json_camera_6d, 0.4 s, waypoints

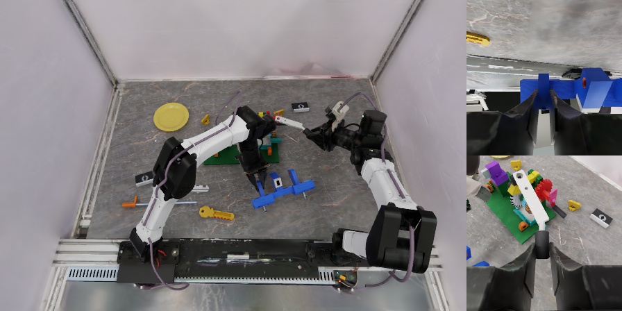R 255 -72 914, -71 -40 58, 66 -66 35, 20. L 83 97 910, 20 76 61, 94 -31 9, 12. Camera 962, -3 -48 -88
{"right": {"position": [0.255, -0.072, 0.914], "rotation": [-0.249, -0.633, -0.733, 0.662, -0.664, 0.348], "gripper": 0.020}, "left": {"position": [0.083, 0.097, 0.910], "rotation": [-0.264, -0.562, 0.784, 0.945, -0.315, 0.092], "gripper": 0.012}}

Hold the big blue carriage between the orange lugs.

{"right": {"position": [0.255, -0.072, 0.914], "rotation": [-0.249, -0.632, -0.734, 0.662, -0.664, 0.347], "gripper": 0.000}, "left": {"position": [0.071, 0.028, 0.868], "rotation": [-0.440, -0.559, 0.703, 0.838, -0.538, 0.096], "gripper": 0.000}}
